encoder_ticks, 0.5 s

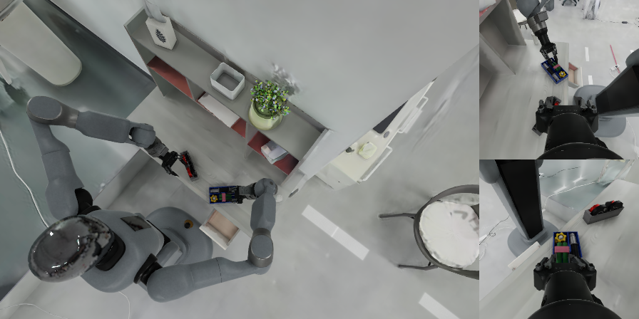R joints 8 55 -84 65 31 29 -66, 400 -146 38, -41 48 -77, 76 65 0, 32. L joints -49 -33 110 -117 -65 24 30, 352 89 204, 0 -53 -85, -100 -6 4, 60. Camera 288 -314 1611, 20 15 -97, 62 -79 0
2135,2668,1095,2784,2396,2376,1296,32,1491,1673,3296,714,1311,2317,2388,60

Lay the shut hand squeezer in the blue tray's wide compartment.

2133,2669,1095,2782,2396,2377,1296,47,1536,1676,3305,701,1323,2272,2345,40
